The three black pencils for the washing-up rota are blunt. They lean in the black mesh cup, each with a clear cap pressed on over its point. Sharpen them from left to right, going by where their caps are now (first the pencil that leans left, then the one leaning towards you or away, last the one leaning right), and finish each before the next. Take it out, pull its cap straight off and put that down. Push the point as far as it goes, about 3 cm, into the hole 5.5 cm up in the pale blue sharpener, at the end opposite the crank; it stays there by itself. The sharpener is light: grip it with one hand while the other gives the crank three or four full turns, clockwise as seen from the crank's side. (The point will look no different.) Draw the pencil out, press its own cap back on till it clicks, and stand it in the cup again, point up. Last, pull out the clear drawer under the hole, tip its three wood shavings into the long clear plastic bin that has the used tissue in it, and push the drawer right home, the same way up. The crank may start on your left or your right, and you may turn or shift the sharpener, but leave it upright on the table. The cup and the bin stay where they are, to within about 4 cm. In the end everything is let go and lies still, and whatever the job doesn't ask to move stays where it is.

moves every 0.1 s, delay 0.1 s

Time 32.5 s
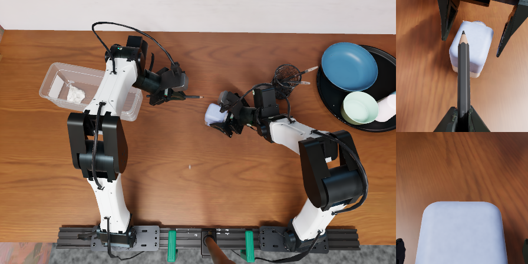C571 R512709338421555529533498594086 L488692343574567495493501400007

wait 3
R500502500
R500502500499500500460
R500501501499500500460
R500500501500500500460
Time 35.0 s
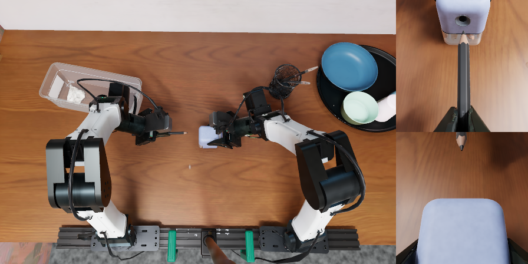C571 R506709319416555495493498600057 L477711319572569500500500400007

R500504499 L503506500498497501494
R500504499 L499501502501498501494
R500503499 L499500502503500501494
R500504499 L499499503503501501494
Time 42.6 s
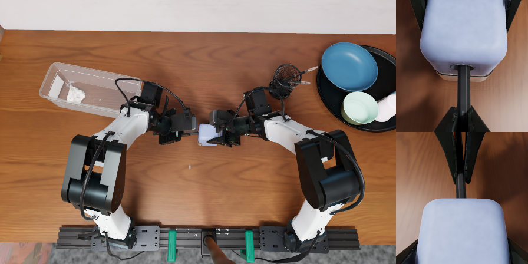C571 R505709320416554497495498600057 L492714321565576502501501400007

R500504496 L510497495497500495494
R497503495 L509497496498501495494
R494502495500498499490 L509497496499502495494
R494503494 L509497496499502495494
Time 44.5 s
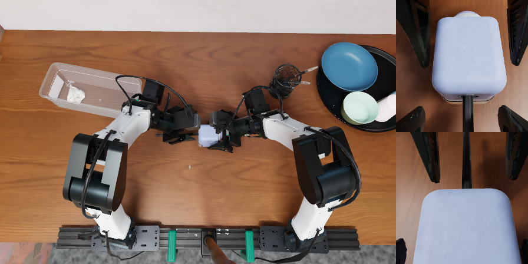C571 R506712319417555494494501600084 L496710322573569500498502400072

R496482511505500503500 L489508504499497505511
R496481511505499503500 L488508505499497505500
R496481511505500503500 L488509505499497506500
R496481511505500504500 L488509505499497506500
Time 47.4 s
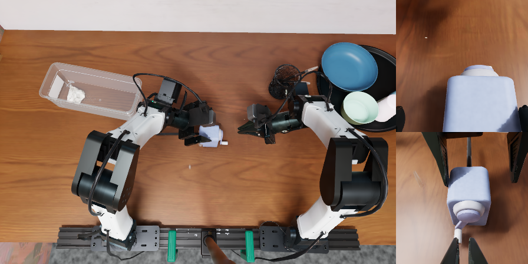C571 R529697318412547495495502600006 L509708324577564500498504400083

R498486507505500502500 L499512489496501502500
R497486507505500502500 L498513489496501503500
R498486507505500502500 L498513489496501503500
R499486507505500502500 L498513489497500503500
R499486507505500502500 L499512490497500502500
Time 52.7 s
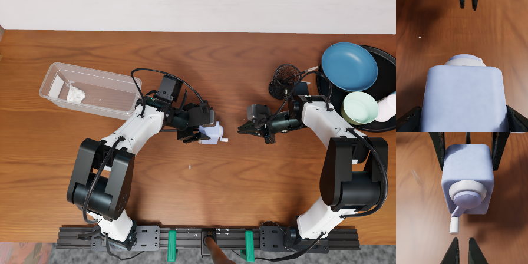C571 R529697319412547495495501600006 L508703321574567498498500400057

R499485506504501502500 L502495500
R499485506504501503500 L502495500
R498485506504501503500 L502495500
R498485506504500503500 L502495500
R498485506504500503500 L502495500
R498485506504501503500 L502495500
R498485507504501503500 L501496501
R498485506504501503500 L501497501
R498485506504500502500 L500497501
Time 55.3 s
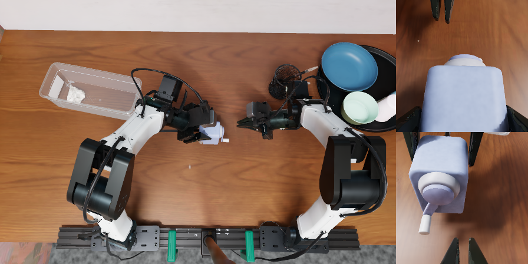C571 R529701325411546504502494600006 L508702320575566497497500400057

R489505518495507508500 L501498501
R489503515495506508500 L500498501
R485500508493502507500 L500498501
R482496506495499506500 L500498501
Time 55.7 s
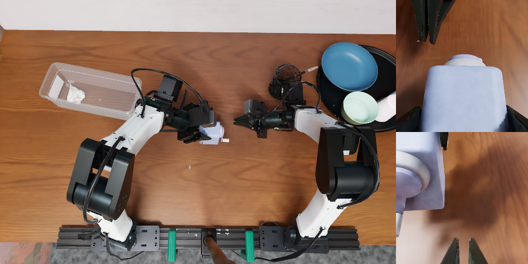C571 R527708330410543509509497600006 L508702320575566497497500400057

R481493508498497505500 L500498501
R485488510501497505500 L500498501
R490480514504498505500 L501498501
R493474517506499505500 L501498501
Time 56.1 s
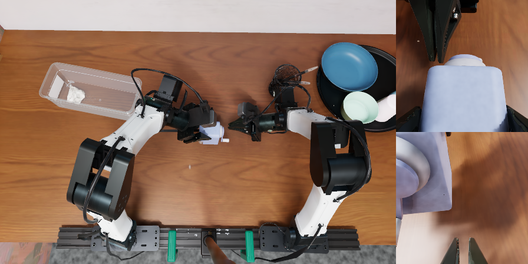C571 R524712328410543504506504600006 L508702320575566497497500400057

R494476515506499505500 L501498501
R495480511505499504500 L500498501
R495483508504499503500 L500498501
R496485506504499503500 L500498501
R496487505504499502500 L500498501
R496488504503499502500 L501498501
R496488504503499502500 L501498501
R496487504503499502500 L500498501
R496487504503499502500 L500498501
R496487504503499502500 L500498501
R496487504503499502500 L501498501
R496487504503499502500 L501498501
R496488504503499502500 L501498501
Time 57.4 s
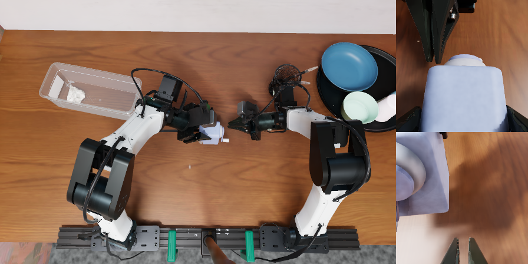C571 R523712328410543504506504600006 L508702320575566497497500400057

R497488505503499502500 L500498501
R498488505503499502500 L500498501
R498488505503500502500 L500498501
R498488506504500502500 L500498501
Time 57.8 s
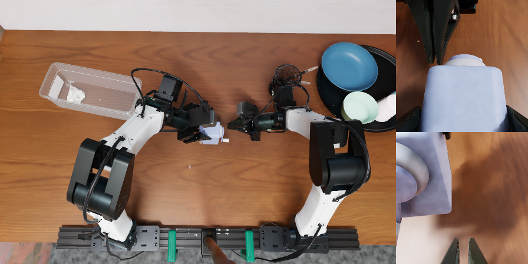C571 R523712328410543503506505600006 L508702320575566497497500400057

R498488506504499502500 L500498501
R498488506504499502500 L501498501
R498488506504499502500 L501498501
R498488507504500502500 L501498501
R498488507504500502500 L500498501
R498488506504499502500 L500498501
R498488506504499502500 L500498501
R498488507504500502500 L500498501
R498488507504500502500 L500498501
R498488506504500502500 L501498501
R498488506504499502500 L501498501
R499488506504499502500
R498488506504499502500 L500498501
R498488507504500502500 L500498501
R498488507504500502500
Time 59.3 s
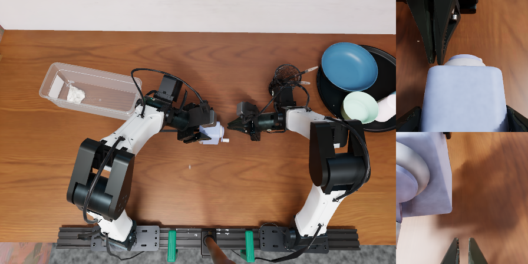C571 R523712328410543503506505600006 L508702320575566497497500400057

R498481510506499504500
R497475513509499505500 L500498501
R497476513509499505500
R497477513508499504500
R498481511506500503500
R499485510506500502500
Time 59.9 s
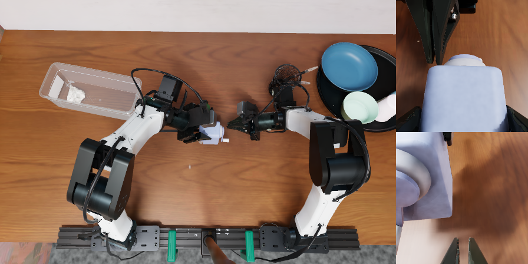C571 R522711328409541503505504600006 L508702320575566497497500400057

R500488507504500501500
R500491506504500500500
R500492505503500500500
R500492505503500500500
R500492505503500500500
R500492505503500500500
R500492506503500500500
R500492506503500500500
R500492506503500500500
R500492506504500500500
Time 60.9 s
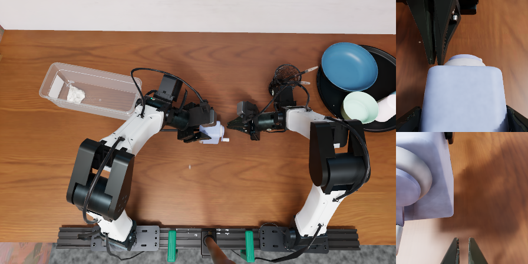C571 R522711328409541503505504600006 L508702321575566498497500400057

R500492507504500500500
R500492506504500500500
R500492506504500500500
R500492506504500500500
R500491506504500500500
R500491506504500500500
R500492506504500500500
R500492506503500500500
R500493506503500500500
R500492506504500501500
R500493505503500501500
R500493505503500501500
R500493505503500501500
R500493505503500501500
R500493505503500501500
R500493505503500501500
R500493505503500500500
R500494504
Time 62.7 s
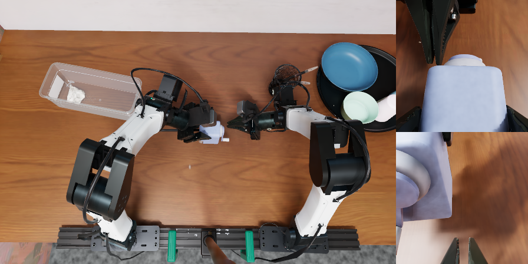C571 R522710329409542504505503600006 L508702321575566498497500400057

R500496503
R493506490498497500500
R485514479494495500500
R485515479494495500500
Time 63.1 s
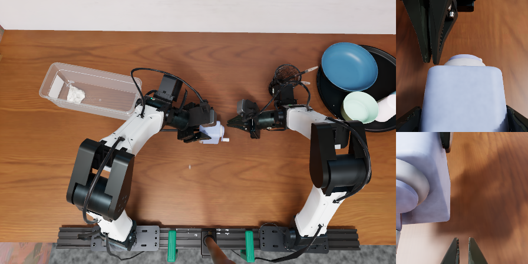C571 R521709328409542502503502600006 L508702321575566498497500400057

R491514470493496499500
R497512462491498499500
R499509458492498499500
R498503460494498499500
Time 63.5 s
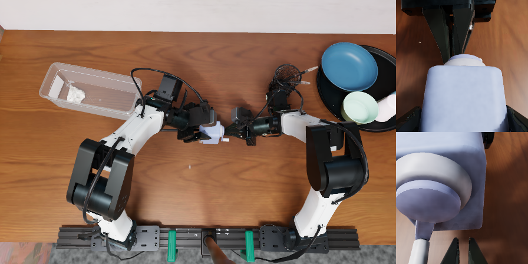C571 R518711319409542496499507600006 L508702321575566498497500400057

R498492466499498500500
R499484468502498501500
R499473474507499501500
R499468476510499502500
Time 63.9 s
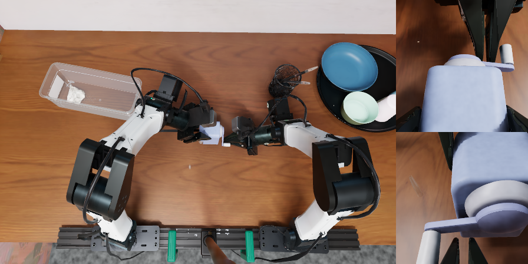C571 R518704313409542499498500600006 L508702320576565496496499400057

R500466488511499502500 L500501503
R499462499512499505500 L498504505502498503490
R498469511508499507500 L497509505501498504490
R497476522505499507500 L497510505500498504490
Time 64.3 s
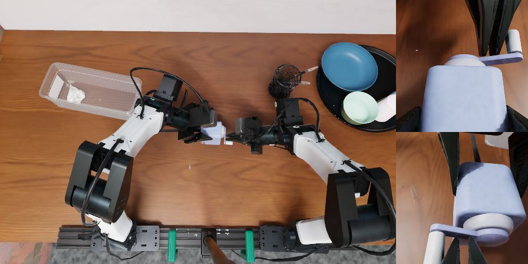C571 R519693313410542507500483599006 L509700320577564497496501400057

R500485533503500505500 L498508502499499502490
R502492535502501503500 L499507501
R504500525 L499507500
R504507522497502501500 L499507500
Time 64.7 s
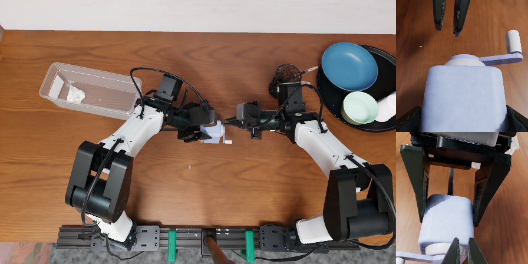C571 R518686323408538510500475597006 L509700321576565498496502400057

R504513521496502500500 L499507500
R505515518495502500500 L499507500
R505518514494502500500 L499507500
R505519511493502500500 L499507500
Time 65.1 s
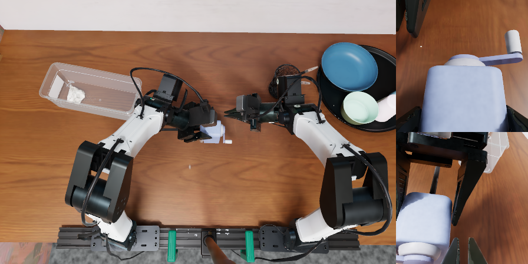C571 R518687328408538510500476597006 L509700321576565498496502400057

R505521509493502500500 L499507499
R505520508493502500500 L499506499
R505518507494502500500 L499506499
R504517508494502500500 L499506499
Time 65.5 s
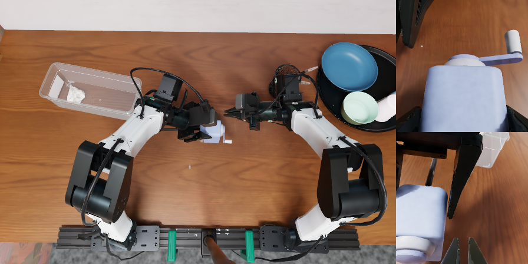C571 R518690330408539509501479598006 L509700321576565499496502400057

R505518508494502500500 L500506499
R505518508494502500500 L500506499
R505515506495502500500 L499506499
R505512505496501500500 L499505499
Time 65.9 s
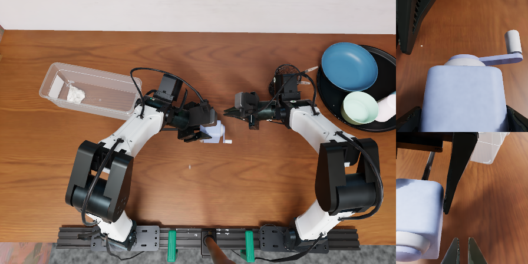C571 R518693331408539508501482598006 L509700321576565498496502400057

R504511504496501500500 L500505499
R504511504496502500500 L500505499
R505512502495502500500 L499505499
R505512502495502500500 L500505499
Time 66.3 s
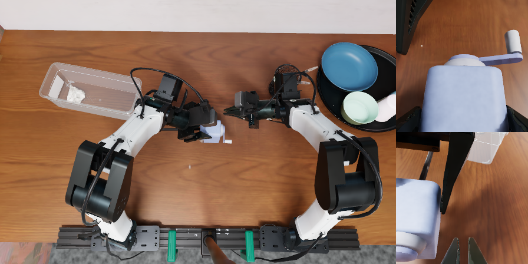C571 R518692332408539508501481598006 L509700321576565498496502400057

R505512502495501500500 L500505499
R505512502495501500500 L500505499
R505512502496502500500 L500505499
R504512502496502500500 L500505499
R504512501496502500500 L500504499
R505513501495501500500 L500502499
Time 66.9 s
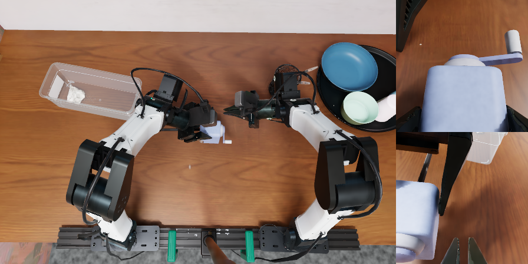C571 R518692332408539509501480598006 L509701321576565498496501400057

R505513500495501500500
R505513500495501500500
R504513501495502500500
R504513501495502500500
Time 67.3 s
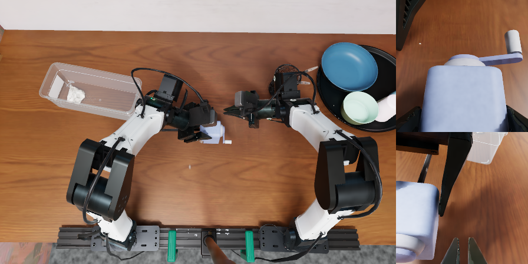C571 R518692332408539509501480598006 L509702321576565498496501400057

R505513500495502500500
R505513500495502500500
R505513500495502500500
R505513500495501500500
R505513500495502500500
R504513500495502500500
R505513500494502500500
R505513500494501500500
R505513500494501500500
R504513501495502500500
R504512502496502500500
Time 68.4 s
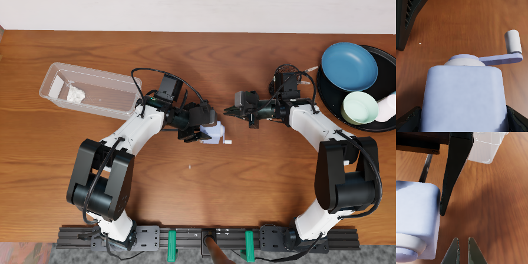C571 R518692332408539508501481598006 L509702321576565498496501400057

R504512501496502500500
R505513500495502500500
R514518495494502501500
R523522489493502502500
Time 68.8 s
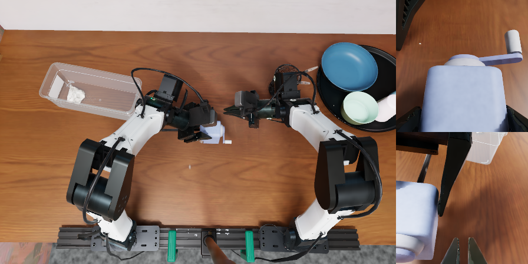C571 R518692333408539509501480598006 L509702321576565498496501400057

R528516480493501501505
R526509471494500499505
R522495468494498496512
R519482468495497493510
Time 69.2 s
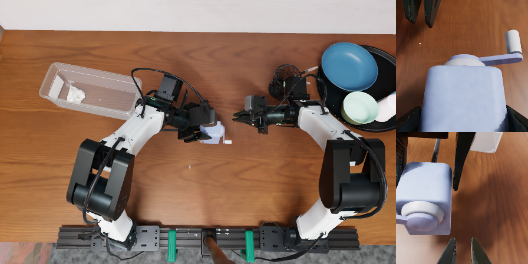C571 R527693325409541505502493600015 L509702321576565498496501400057

R514483484501498494505
R511488502508499495500
R507502503504500497500
R505511499498500498500
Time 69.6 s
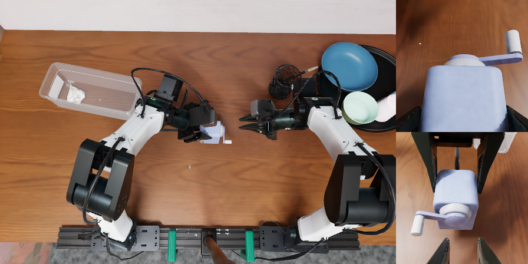C571 R529688321410544504499490600019 L509702321576565498496501400057

R503514496496500499500
R502517495495500499500
R502519494493500499500
R501522493492500499500
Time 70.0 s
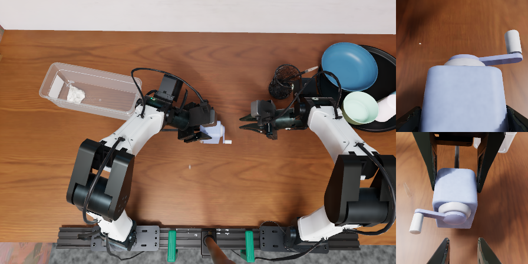C571 R529688321410544504499489599019 L509702321576565498496501400057

R501524492491500499500
R501524491490501499500
R502522491491501499500
R502521492492501499500
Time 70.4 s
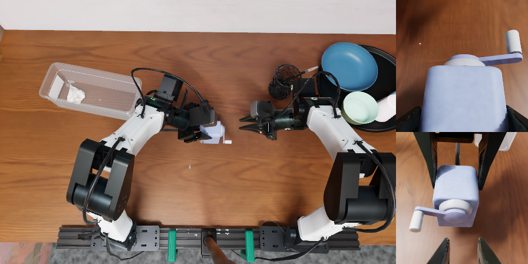C571 R529689320411545503499491600019 L509702321576565498496501400057

R502520493492501499500
R502520493492501499500
R502519493492501499500
R502519493492501499500
R502519493492501499500
R502519493492501499500
R502519493492501499500
R502515494494501499500
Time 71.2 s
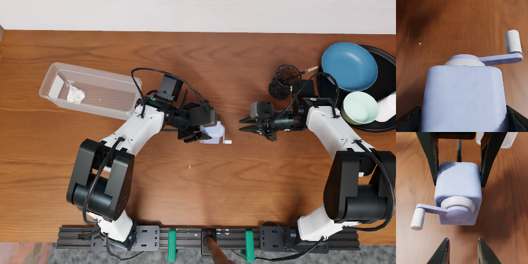C571 R529692320411545501499494600019 L509702321576565498496501400057

R501509496496500500500
R500503499
hold
hold
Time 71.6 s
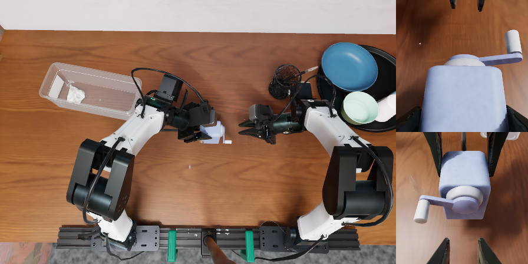C571 R529694319411546500499497600019 L509702321576565498496501400057

hold
hold
R498514499495503502487
R496528498491506504487
R495531494488507504495
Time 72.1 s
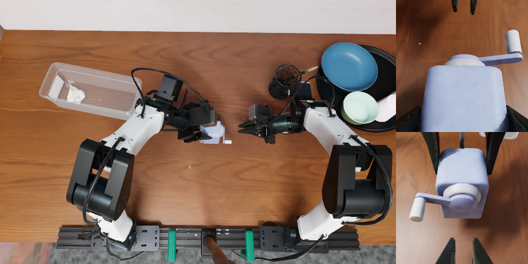C571 R529698320411545502501496600003 L509702321576565498496501400057

R494532490484508504500
R493528492486507504500
R492528491485506504500
R493521491487504504500
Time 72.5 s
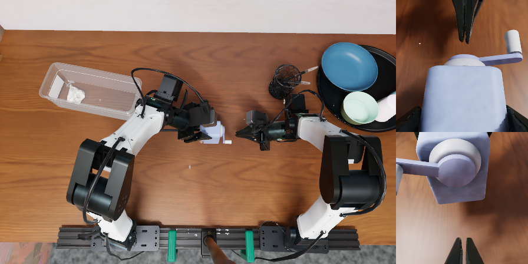C571 R528710318410543504508508599002 L509702321576565498496501400057

R490511489490501503500
R487503488494499502500
R485501487496497502500
R487500488497497502500
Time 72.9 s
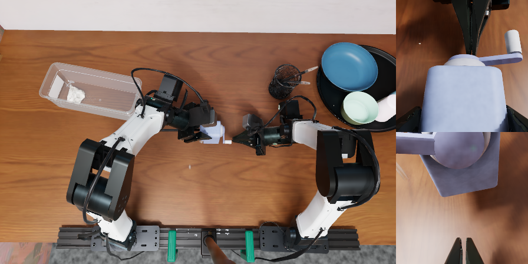C571 R526713315410543501508516598002 L509702321576565498496501400057

R489499490498497502500
R490499491499497502500
R491499492499497502500
R493498494
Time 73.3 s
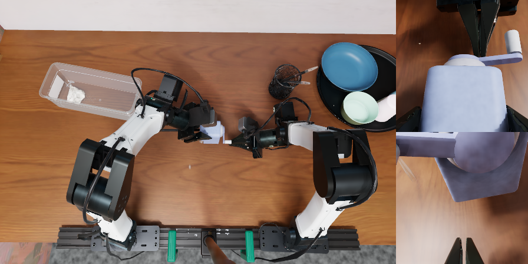C571 R523714313409542498506517598002 L509702321576565498496501400057

R494497495
R496499496500499501500
R498501497501499500500
R498501498
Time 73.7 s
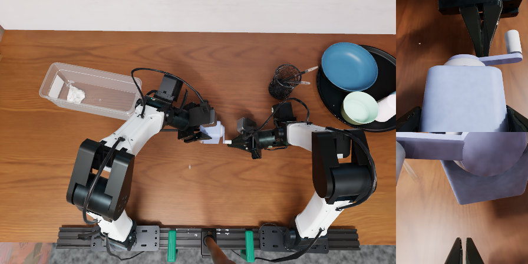C571 R523714313409542497505517598002 L509702321576565498496501400057

R498501498
R498501497
R498501497
R498501497
R498500498
R498500498
R498500498
R498500498
R498500498
R498500498
R499500498
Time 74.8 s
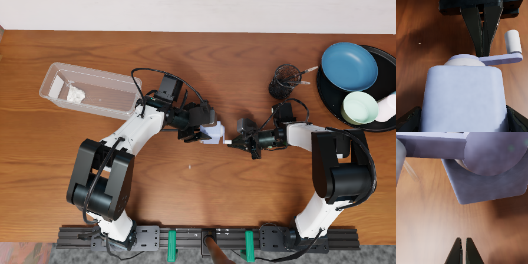C571 R523714312409542497505517598002 L509702321576565498496501400057

hold
hold
hold
R491483495507497500500
R483467490513493501500
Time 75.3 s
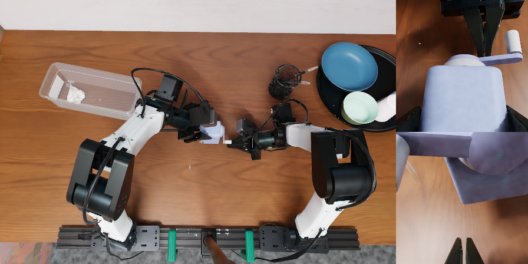C571 R522714311409542496504516599002 L509702321576565498496501400057

R486453488518494502500
R493447491520497503500
R501449502519501503500
R502449515520502503500
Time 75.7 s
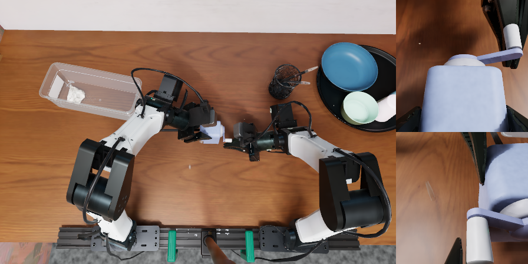C571 R518699308409541500499496600002 L509702321576565498496501400057

R503463527514502502500
R504474537510503501500
R505477545509504501500
R507481546507504501500
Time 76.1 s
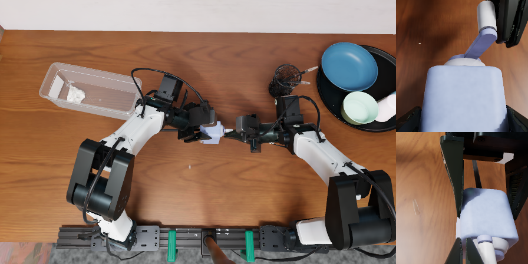C571 R518691315408539506499484599002 L509702321576565498496501400057

R507484536506504501500
R506490533504503501500
R506495530502503501500
R506496528502503500500
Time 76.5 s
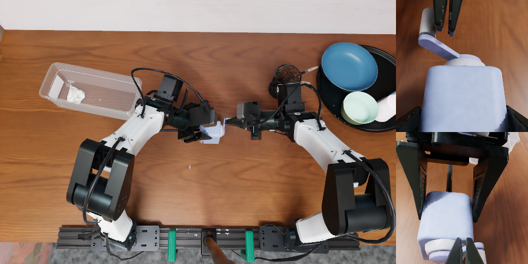C571 R518689324408538509501481598002 L509702321576565498496501400057

R506499523501502500500
R505501520500502500500
R505504517
R506504515499502500500
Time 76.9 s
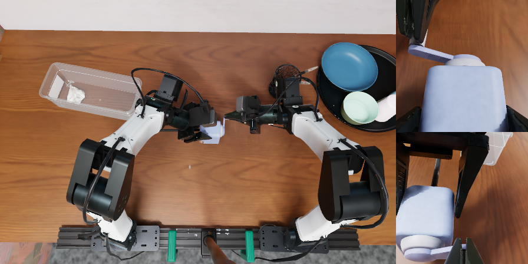C571 R519692328408539508502483599002 L509702321576565498496501400057

R506501515
R506500516500502500500
R506501515
R505501515500502500500
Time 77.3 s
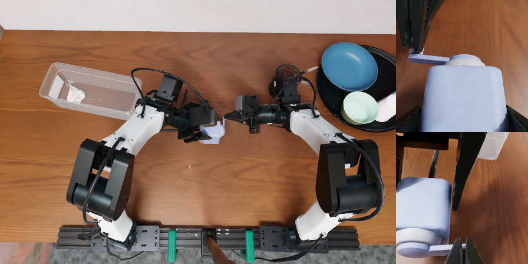C571 R519694329408539508502486599002 L509702321576565498496501400057

R506499513
R506496513
R506494512502502500500
R505494512
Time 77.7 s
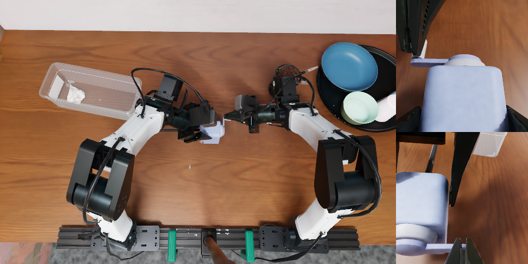C571 R519696330408539507502487599002 L509702321576565498496501400057

R505494511
R505494511
R505494511
R505494511
R505494511
R505496509
R503499505
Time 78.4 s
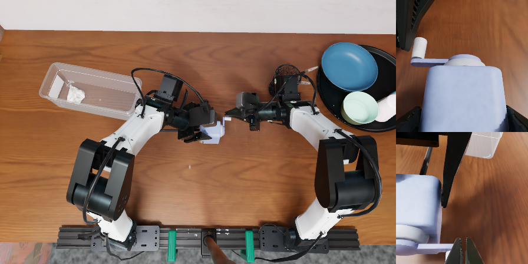C571 R520694332408539509503485599002 L509702321576565498496501400057

R502500502
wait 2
R500515501497500500500
R499530501493500500500
R499536500492501500500
